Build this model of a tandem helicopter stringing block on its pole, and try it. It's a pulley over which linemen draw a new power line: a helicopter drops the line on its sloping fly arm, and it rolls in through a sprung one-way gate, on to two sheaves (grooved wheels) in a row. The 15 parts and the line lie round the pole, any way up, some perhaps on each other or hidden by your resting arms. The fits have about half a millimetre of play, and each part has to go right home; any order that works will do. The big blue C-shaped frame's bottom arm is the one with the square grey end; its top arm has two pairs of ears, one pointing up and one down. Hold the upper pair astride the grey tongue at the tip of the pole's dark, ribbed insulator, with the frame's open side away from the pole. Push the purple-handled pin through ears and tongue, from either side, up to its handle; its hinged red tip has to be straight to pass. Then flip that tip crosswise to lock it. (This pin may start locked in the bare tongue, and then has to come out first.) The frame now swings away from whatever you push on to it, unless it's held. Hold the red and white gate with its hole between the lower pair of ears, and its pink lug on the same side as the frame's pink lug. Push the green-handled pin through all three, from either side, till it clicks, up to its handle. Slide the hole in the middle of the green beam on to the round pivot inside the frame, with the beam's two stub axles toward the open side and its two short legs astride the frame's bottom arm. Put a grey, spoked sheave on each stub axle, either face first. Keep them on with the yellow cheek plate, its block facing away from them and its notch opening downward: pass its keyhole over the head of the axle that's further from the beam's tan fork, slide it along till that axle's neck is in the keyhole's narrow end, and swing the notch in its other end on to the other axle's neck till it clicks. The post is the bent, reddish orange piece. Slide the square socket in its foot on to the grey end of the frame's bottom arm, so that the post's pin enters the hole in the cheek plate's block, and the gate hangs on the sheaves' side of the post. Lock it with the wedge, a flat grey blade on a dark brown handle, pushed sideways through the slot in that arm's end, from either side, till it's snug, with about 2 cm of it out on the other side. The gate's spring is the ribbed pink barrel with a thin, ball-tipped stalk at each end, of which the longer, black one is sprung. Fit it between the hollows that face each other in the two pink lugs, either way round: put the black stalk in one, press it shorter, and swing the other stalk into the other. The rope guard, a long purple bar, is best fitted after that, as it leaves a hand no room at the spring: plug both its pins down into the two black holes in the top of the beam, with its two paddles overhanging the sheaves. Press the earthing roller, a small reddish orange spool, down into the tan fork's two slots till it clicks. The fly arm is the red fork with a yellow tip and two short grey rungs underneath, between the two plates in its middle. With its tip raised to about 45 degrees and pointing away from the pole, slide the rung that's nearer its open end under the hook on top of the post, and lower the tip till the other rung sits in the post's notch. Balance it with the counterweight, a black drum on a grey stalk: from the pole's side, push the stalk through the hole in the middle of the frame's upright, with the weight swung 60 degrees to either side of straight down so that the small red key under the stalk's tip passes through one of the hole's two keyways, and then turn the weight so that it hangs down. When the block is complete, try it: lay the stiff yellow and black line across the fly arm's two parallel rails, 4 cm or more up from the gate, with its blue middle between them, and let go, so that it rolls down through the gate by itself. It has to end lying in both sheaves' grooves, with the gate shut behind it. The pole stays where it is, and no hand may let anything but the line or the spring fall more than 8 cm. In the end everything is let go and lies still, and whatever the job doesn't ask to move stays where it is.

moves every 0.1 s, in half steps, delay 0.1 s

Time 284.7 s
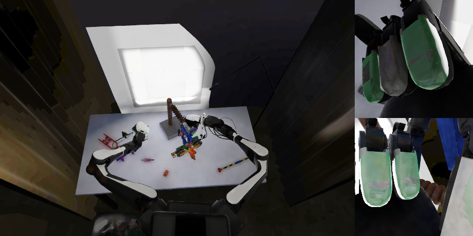C556 R511782414416517449550488414030 L435801419484598508523496597015

R501500502500500500505 L528462473502524504490
R524496516 L535470474502524504490
R546492531 L548470469502532506490
R544492532 L536478476502524504490
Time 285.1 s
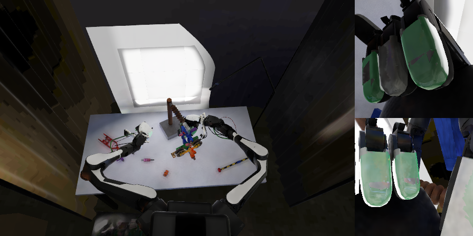C556 R511781413417516446553488416031 L441794414483598514542494590015

R566504533502510495505 L534486477502520504490
R590520534503514488505 L536486478502522506490
R610532534502514484505 L538482477502524506490
R595530534503514486500 L529490481501516502490
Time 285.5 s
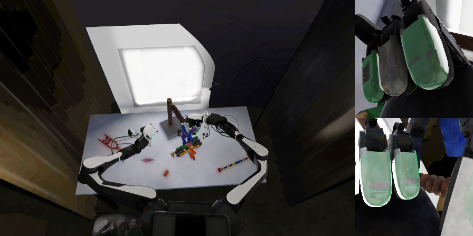C556 R516779414418514444554486417032 L449790410482597519556495582015

R594536523501514482506 L529492481502516504490
R599544508500514478506 L535492479503520507490
R607548501500512478505 L544490475503524507490
R589538506501512482505 L532496482502516504490
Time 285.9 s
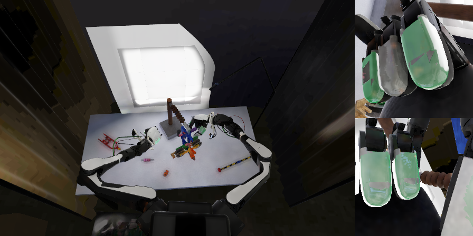C556 R527784414418519446551481416033 L455788406481596523567496574015

R590538503499512481506 L530496483502516504490
R596540496496512480506 L535494479502520506490
R606544488495510478506 L541494474502524506490
R590536497499510481505 L531496480500518504490
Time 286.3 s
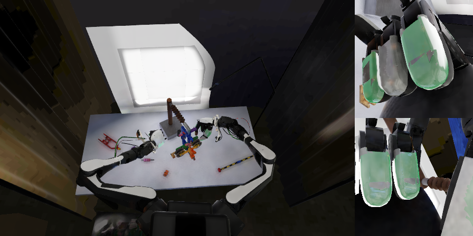C556 R537789411419522446548474416035 L462787403481594527576497565015

R589534491499512481507 L529498481500518506490
R592536481494512481507 L536498478502520506490
R600540471493510477506 L545498472503524507490
R587532485496508480506 L535500479502516504490
